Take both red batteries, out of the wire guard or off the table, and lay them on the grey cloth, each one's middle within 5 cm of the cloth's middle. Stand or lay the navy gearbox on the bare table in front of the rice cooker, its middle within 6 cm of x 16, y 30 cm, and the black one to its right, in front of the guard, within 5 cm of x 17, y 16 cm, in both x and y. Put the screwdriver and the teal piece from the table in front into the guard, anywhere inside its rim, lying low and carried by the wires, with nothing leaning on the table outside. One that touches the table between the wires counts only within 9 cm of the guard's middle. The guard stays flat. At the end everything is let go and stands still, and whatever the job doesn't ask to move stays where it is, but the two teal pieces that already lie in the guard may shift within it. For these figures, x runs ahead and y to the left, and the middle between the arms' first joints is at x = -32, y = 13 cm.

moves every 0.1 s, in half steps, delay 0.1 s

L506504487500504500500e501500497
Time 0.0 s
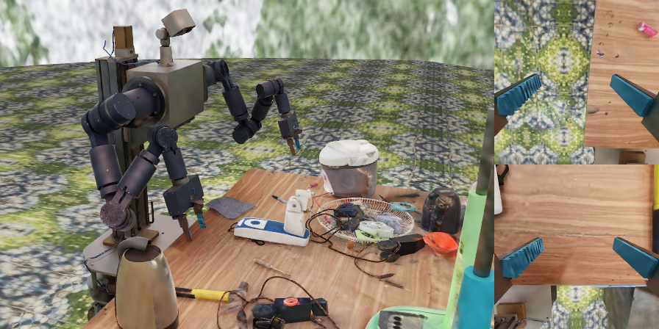C521 R461694611525596489467498406092e403672600 L557694808528595490470499405092e507674846

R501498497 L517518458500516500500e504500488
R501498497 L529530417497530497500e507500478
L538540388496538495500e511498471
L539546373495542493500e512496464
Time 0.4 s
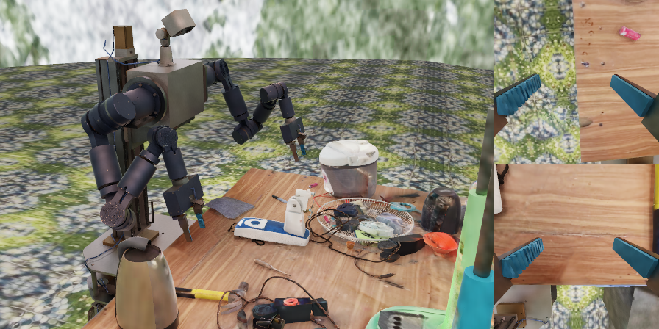C521 R461694611525596489467498406092e403672600 L562698794528594483455498411092e508673843

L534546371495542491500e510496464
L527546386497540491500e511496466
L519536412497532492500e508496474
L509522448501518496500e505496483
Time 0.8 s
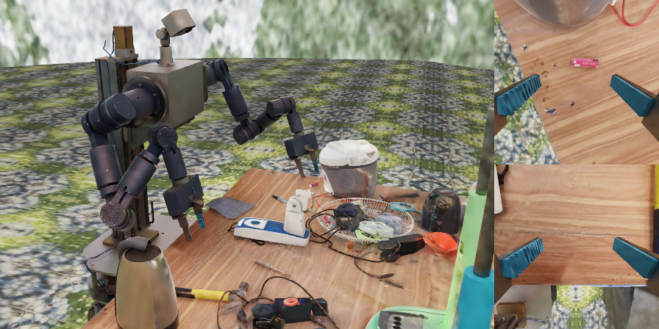C521 R461694611525596489467498406092e403672600 L569707768528592471430499429092e511673836

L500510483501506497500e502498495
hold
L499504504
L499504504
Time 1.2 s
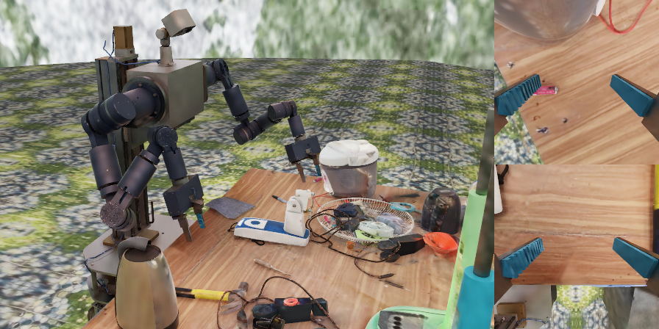C521 R461694611525596489467498406092e403672600 L570709763529591470426501433092e511672834

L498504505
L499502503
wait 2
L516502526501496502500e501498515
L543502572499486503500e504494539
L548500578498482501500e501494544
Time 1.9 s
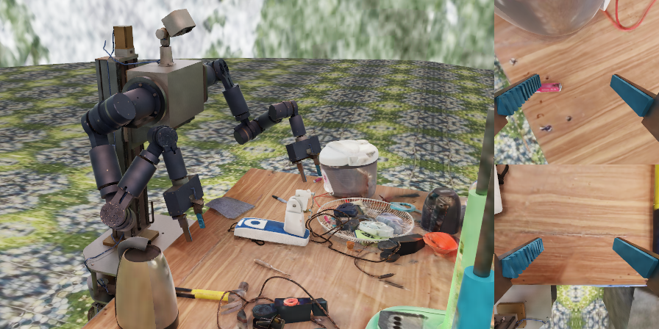C521 R461694611525596489467498406092e403672600 L573709767529591470428500431092e512672836

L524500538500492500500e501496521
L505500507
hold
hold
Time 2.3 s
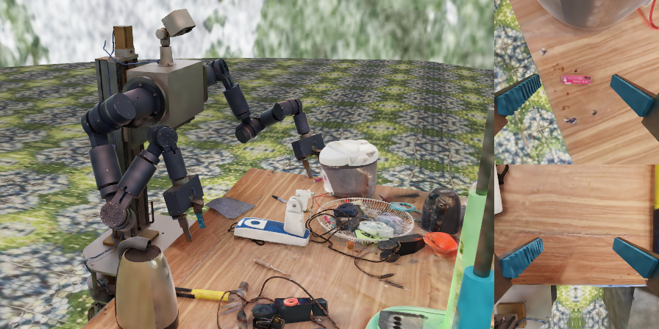C521 R461694611525596489467498406092e403672600 L577709775530591472432500427092e512671841

hold
L500502500501502497468
L502502499501504497468
L503502497501506497485
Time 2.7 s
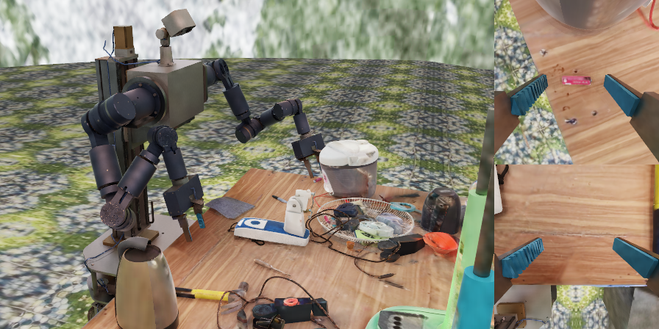C521 R461694611525596489467498406092e403672600 L578709775530591472431500427069e512671841

hold
L500504500
L500506500
L500506500
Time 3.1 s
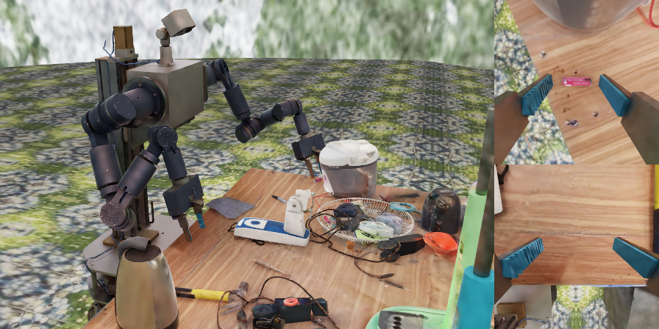C521 R461694611525596489467498406092e403672600 L578709775531591471430501428061e512671841

L500506500
L500504500
L500506500
L500504500
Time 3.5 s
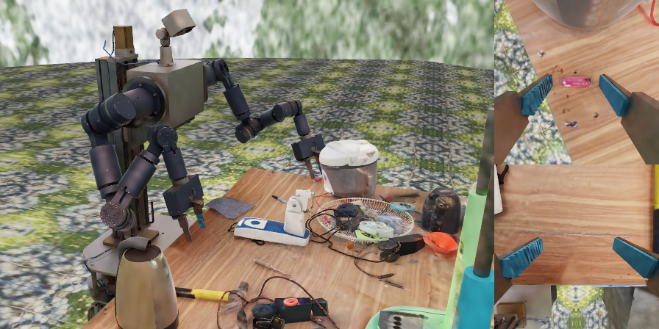C521 R461694611525596489467498406092e403672600 L578710775530591471430501429061e512671841

L500504500
L500504500
L500504500
L500506500
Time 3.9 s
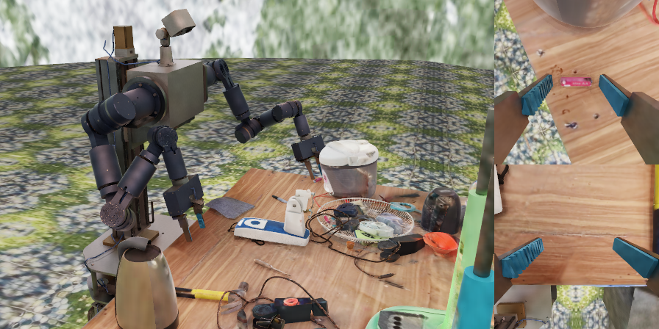C521 R461694611525596489467498406092e403672600 L578711775530591471430501429061e511671841

L500506500
L500506500
hold
L500504500
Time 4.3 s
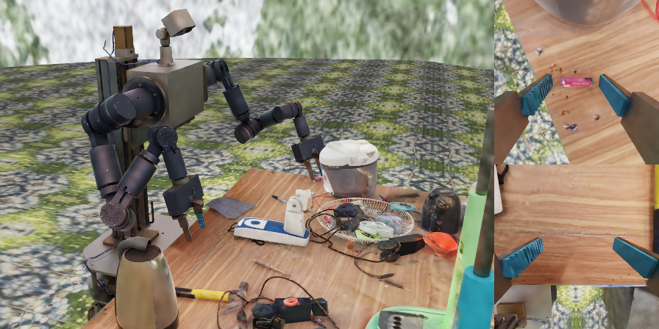C521 R461694611525596489467498406092e403672600 L578712775530591471430501428061e511672841

L500504500
hold
L500504500
L500506500
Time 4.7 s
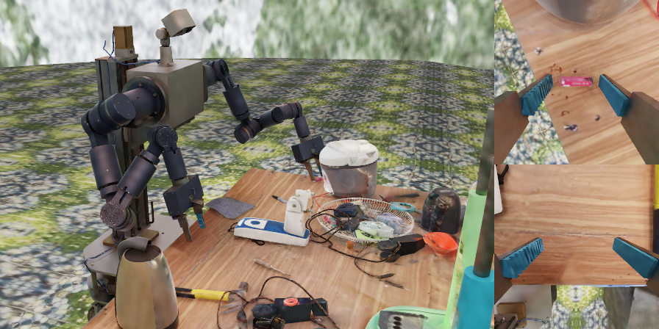C521 R461694611525596489467498406092e403672600 L578713775530591471430501429061e511672841

L500506500
L500506500
L500506500
L500506500
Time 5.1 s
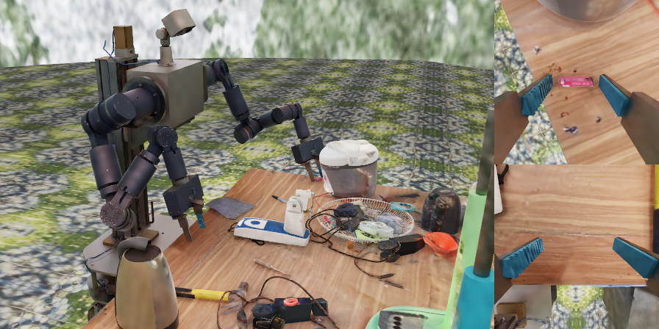C521 R461694611525596489467498406092e403672600 L578714775531591471430501429061e510672842

L502502499
L500502500
L500504500
L500506500
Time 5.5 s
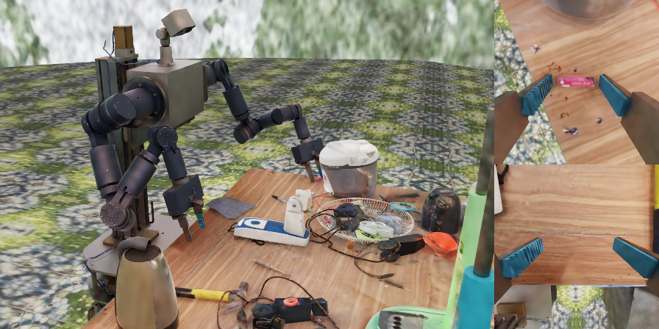C521 R461694611525596489467498406092e403672600 L578714775531591471430501429061e510672842

L500506500
L500506500
L500506500
L500500500
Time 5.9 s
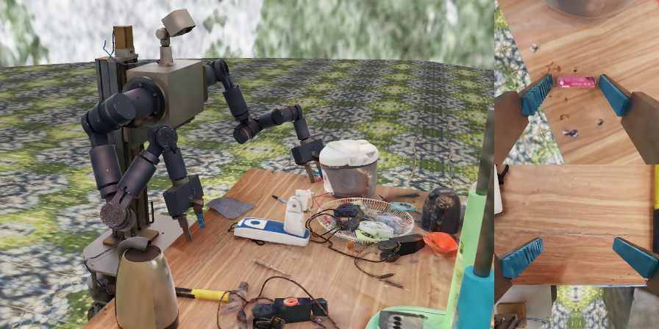C521 R461694611525596489467498406092e403672600 L578715774531591471430501429061e510673842

L500500500
hold
hold
hold
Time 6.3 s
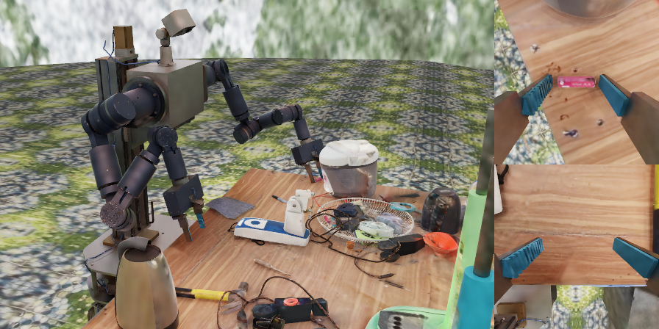C521 R461694611525596489467498406092e403672600 L578715775531591471430501429061e510673842

L500500500500500500460
L500500500500500500460
L500502500500500500460
L500500500500500500460
